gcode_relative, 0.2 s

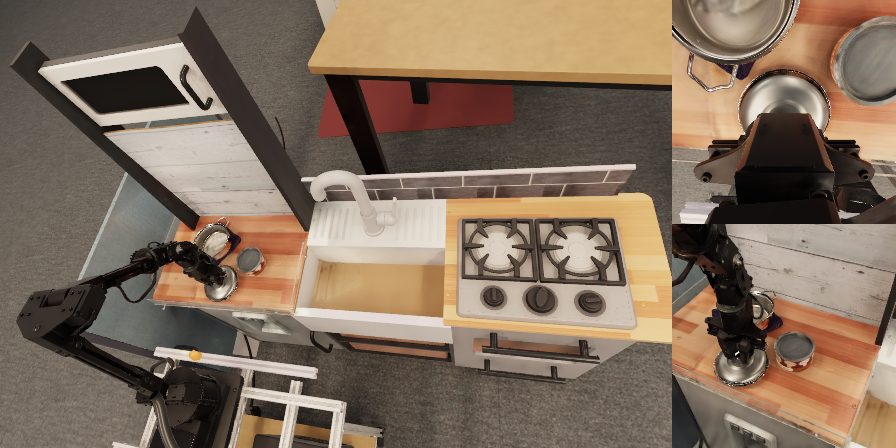R 245 69 141, 0 1 -100, 14 -99 -1, 17. Camera 35 -498 875, 43 35 -84, 21 -94 -28

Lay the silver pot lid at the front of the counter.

G91 G1 X-1.1 Y0.2 Z-6.4 A0.0 B0.0 C0.0 S0.0
